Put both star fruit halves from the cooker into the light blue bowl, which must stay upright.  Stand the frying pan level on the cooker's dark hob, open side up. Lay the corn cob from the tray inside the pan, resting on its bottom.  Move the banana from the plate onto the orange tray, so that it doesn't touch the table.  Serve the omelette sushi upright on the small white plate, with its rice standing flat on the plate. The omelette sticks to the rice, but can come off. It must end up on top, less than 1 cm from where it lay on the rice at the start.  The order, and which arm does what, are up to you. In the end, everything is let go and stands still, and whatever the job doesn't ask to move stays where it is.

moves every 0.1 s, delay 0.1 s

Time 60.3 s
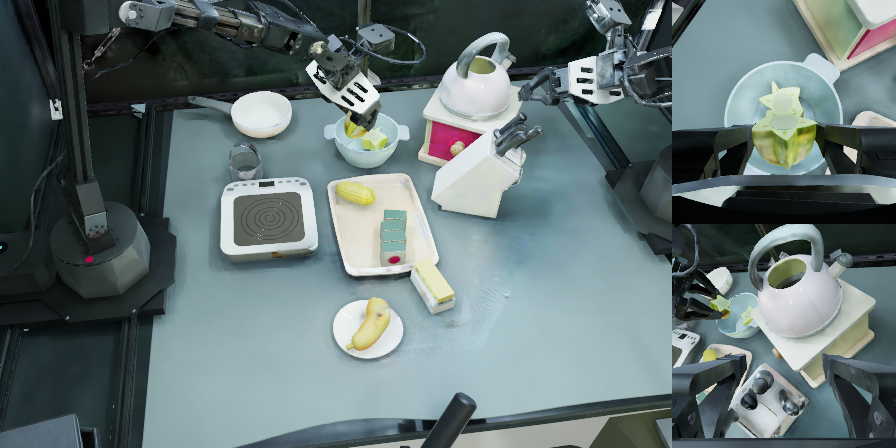C547 R579650460440557556420463453063 L515677479539586532438499579044

L501495501
L500497500
hold
hold
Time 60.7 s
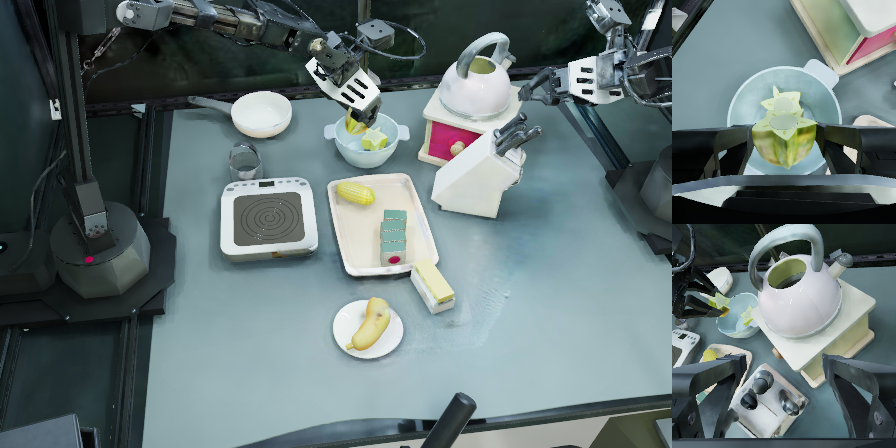C547 R579650460440557556420463453063 L515676480540586532438499579044

hold
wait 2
L499511499
L497520498
L496530497
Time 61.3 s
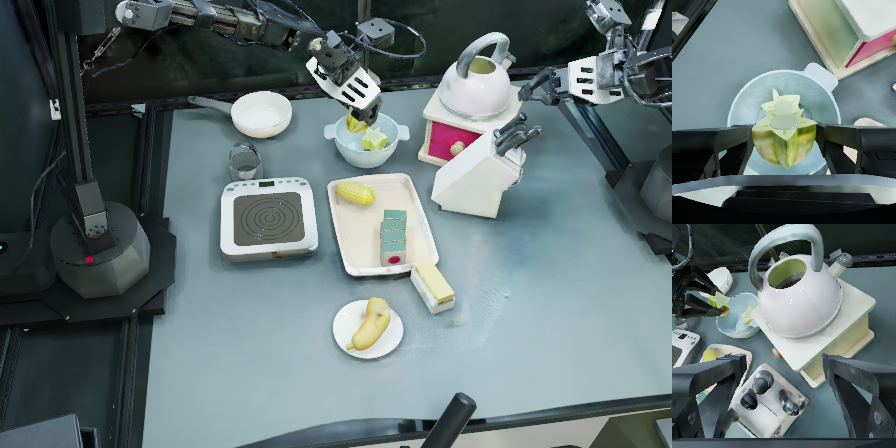C547 R579650460440557556420463453063 L515676480542585533438500578044

L495537497
L496535498498501503490
L496530498498500503490
L496523498498500503490
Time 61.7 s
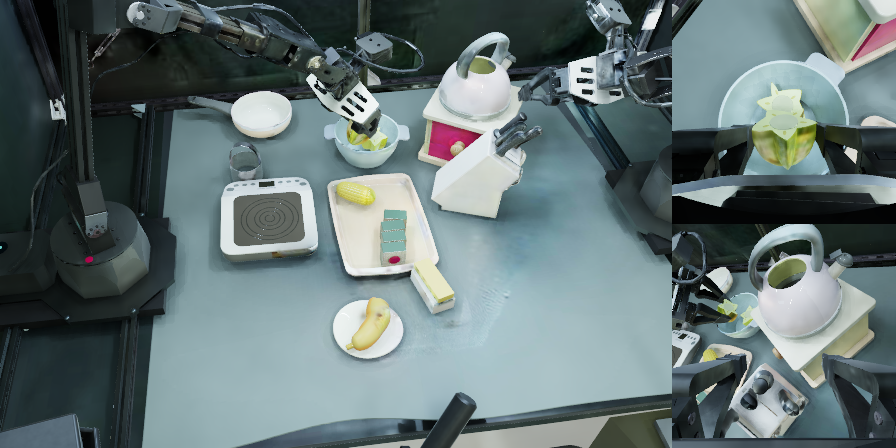C547 R579650460440557556420463453063 L516683480542584533438500579044

L497519498499500503490
L497515497499500503490
L497513497
L497512496498501502490
